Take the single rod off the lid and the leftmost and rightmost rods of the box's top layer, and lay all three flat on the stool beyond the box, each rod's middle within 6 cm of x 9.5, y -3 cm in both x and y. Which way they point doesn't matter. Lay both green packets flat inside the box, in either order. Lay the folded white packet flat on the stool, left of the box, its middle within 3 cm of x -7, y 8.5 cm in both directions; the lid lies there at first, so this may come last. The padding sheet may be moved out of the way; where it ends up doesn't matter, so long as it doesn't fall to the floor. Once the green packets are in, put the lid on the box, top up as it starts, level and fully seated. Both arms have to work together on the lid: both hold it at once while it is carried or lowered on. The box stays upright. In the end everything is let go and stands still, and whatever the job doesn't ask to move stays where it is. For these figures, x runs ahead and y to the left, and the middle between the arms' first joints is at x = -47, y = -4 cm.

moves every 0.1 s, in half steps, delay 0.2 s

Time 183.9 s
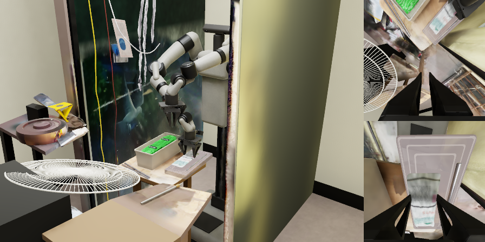C520 R508704685500600501586501448055e466607748 L487642630500600500597500525016e559566678

R500504500
R500504500
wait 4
Le479488518
Le459480535
L496494499
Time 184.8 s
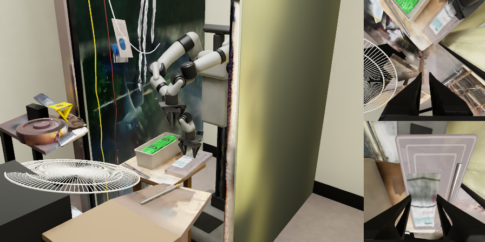C520 R508705685500600501586501448055e466607748 L488643630501600501597499526016e558566679

L480482507
L487486501
L501496494
L501500496
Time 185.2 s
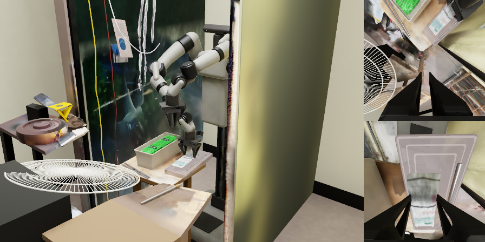C520 R508705685500600501586501448055e466607748 L487643631500600501597499525016e555564682

L494494499
L496494499
hold
hold
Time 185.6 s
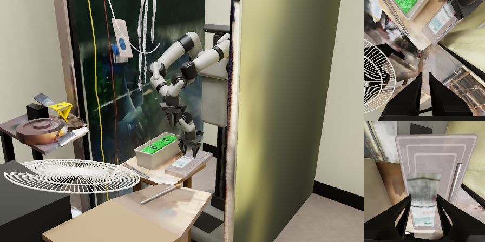C520 R508705685500600501586501448055e466607748 L488643630501600500597499525016e555564682

hold
hold
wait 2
R500500500500500500514 L500500500500500500507
R500500500500500500512 L500500500500500500507
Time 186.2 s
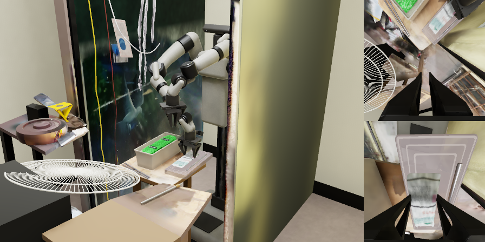C520 R508705685500600501586501448055e466607748 L488643630501600500597499526016e554564682

R500500500500500500511
hold
hold
hold
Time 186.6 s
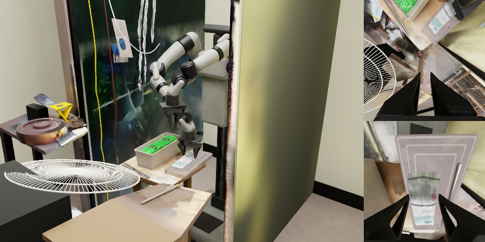C520 R508705685500600501586501448064e466607748 L488643630501600500597499526021e555564682

hold
L511524513502510500500
L521548526506522501500
R503480503 L529566534508530500500
R504462507498500501500 L535570527506530499500
R504456507 L534562521505524497500
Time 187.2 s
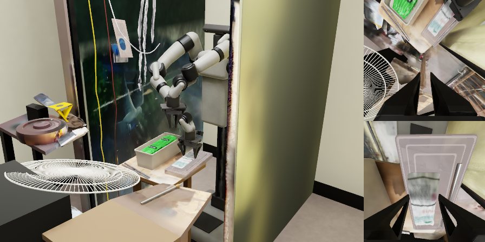C520 R509704685500600500586500448064e466606748 L489648634498600502599502512021e556565682

R512472528492502506500 L527554523507522498500
R523488549487502509500 L523552524507524498500
R539492567485498511500 L529560525507524498500
R520494538490502508500 L523546516505514497500
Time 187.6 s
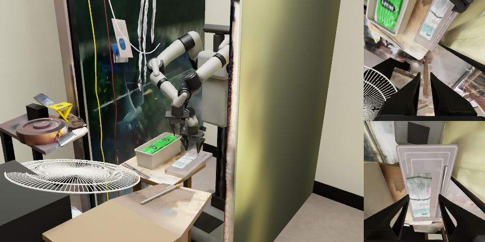C520 R515698689498600494586498449064e464603750 L493658639499600506600501495021e557568679

R517490533490502508500 L520542519505516497500
R522490538487502511500 L522546522504522499500
R545492568487498509500 L527554525505524497500
R529494542490500506500e497514514 L524546520505516495500
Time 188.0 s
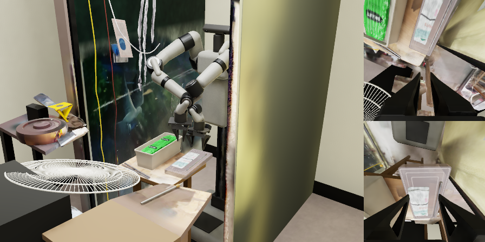C520 R521697697492598484586499449064e463602754 L497666642500600509598502482021e556572678

R521492532490502506500e498516510 L521548524505518497500
R522494536487504509500 L522558530505528497500
R531496549492500506500 L526558529505526495500
R519496525 L525562531507522496500
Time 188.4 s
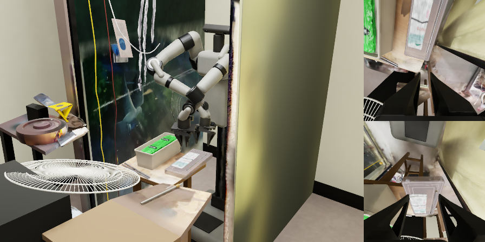C520 R526696706486596476586499448064e462604755 L501675645503599511595501468021e556575677

R507492498 L523558524505522497500
R499494496 L521554524505520497500
R499494498 L518544519505514497500
R499496498 L510536509503508497500
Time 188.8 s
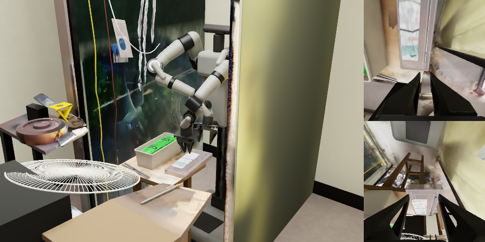C520 R529697710486596475586499449064e463605756 L505685651507599515589501454021e554581676

R499496498 L508532502
R500496498 L505530505
L501524504
L500520500
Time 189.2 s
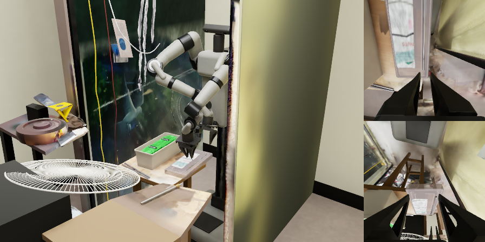C520 R528697710486596475586499449064e463605756 L507691653509598516587500451021e552585675

Re499510506 L500518500
Re496510507 L500520502500502500500
L500520502
R499504506 L500516502
